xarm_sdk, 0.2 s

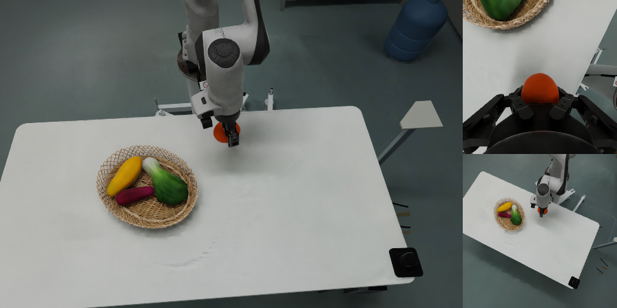R 424 -34 89, 1 2 -100, -100 -5 -1, 69. Camera 905 -168 887, -45 14 -88, 28 96 1
arm.set_servo_cartesian([424.0, -34.0, 88.9, -179.5, 1.0, -87.3])
arm.set_gripper_position(691)

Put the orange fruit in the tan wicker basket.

arm.set_servo_cartesian([408.9, -38.1, 110.2, -180.1, 0.3, -86.5])
arm.set_gripper_position(680)
